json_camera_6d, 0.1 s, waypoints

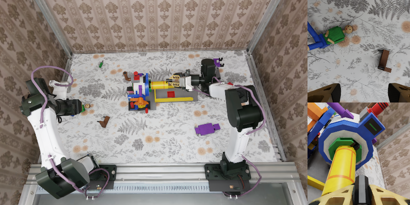R 89 -110 961, -98 -3 22, -4 -96 -28, 14. L -350 20 838, 11 1 99, 99 -8 -11, 48. Camera 948, -3 -49 -87
{"right": {"position": [0.089, -0.110, 0.961], "rotation": [-0.218, 0.283, -0.934, -0.037, -0.959, -0.282], "gripper": 0.014}, "left": {"position": [-0.350, 0.020, 0.838], "rotation": [-0.074, -0.997, 0.023, 0.991, -0.076, -0.106], "gripper": 0.048}}

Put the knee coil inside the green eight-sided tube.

{"right": {"position": [0.079, -0.109, 0.963], "rotation": [-0.220, 0.282, -0.934, -0.035, -0.959, -0.281], "gripper": 0.000}, "left": {"position": [-0.350, 0.019, 0.837], "rotation": [-0.067, -0.998, 0.016, 0.992, -0.068, -0.103], "gripper": 0.048}}
